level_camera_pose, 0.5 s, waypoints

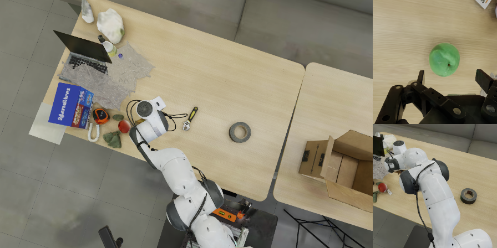R -202 1288 205, -6 99 11, -98 -8 19, 89. Camera 1403, 0 99 10, 100 0 0
R449822301494599511402492519089

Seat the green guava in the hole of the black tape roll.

R448843303494599511402492519088
